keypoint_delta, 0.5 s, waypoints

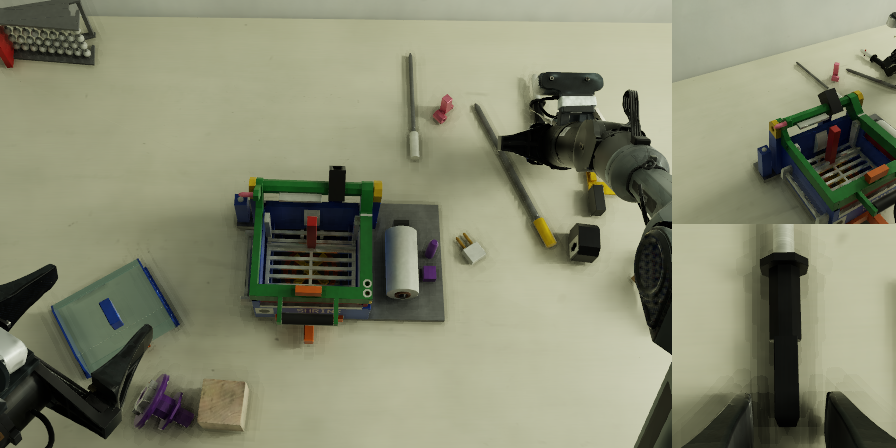R 329 831 513, 1 84 54, 100 -1 -2, 33. L -188 575 178, 48 32 81, 86 0 -51, 99. Camera 849, 3 91 42, 100 -4 0

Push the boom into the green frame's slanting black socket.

R498502502515500501485500501 L500500500503501498495500502
